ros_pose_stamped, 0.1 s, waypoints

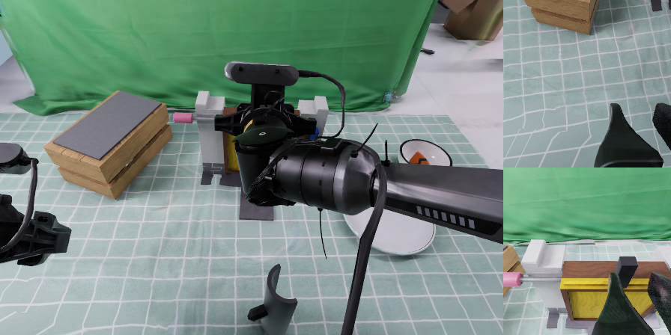R 420 2 217, 92 -4 -39, -4 -100 1, 31. L 207 278 180, 51 -5 -86, -11 -99 -1, 35. Camera 12 29 517, 69 -2 -73, 1 -100 3
right_pose: {position: {x: 0.4196, y: 0.0016, z: 0.2172}, orientation: {x: 0.834, y: -0.014, z: 0.551, w: 0.015}}
right_gripper: {position: 0.0315}
left_pose: {position: {x: 0.2066, y: 0.2778, z: 0.1797}, orientation: {x: 0.962, y: -0.055, z: 0.266, w: 0.012}}
left_gripper: {position: 0.0354}

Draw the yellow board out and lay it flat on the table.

right_pose: {position: {x: 0.4301, y: 0.0045, z: 0.2123}, orientation: {x: 0.835, y: -0.011, z: 0.551, w: 0.003}}
right_gripper: {position: 0.0322}
left_pose: {position: {x: 0.2072, y: 0.2778, z: 0.1803}, orientation: {x: 0.962, y: -0.060, z: 0.267, w: 0.014}}
left_gripper: {position: 0.0362}
